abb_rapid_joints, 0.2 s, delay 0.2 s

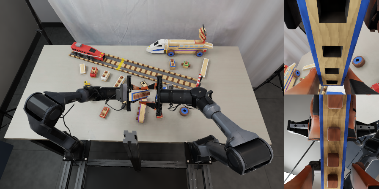R joints 14 65 -33 91 57 32, 170 -30 274, 17 95 -25, -81 -1 -58, 51. L joints -33 91 -36 66 -60 -1, 216 -33 210, 12 -98 -17, -81 0 -58, 31. Camera -192 -49 903, 50 3 -86, 3 -100 -2
T_ROB_R: MoveAbsJ [14.0,65.0,-32.8,91.2,57.0,31.5], vmax, fine, tool0;
T_ROB_R: g_MoveTo 50.6;
T_ROB_L: MoveAbsJ [-32.7,91.4,-36.2,65.7,-60.1,-1.2], vmax, fine, tool0;
T_ROB_L: g_MoveTo 31.1;

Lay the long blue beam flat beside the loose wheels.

T_ROB_R: MoveAbsJ [15.1,66.5,-33.1,92.4,55.9,30.3], vmax, fine, tool0;
T_ROB_R: g_MoveTo 42.7;
T_ROB_L: g_MoveTo 17.9;
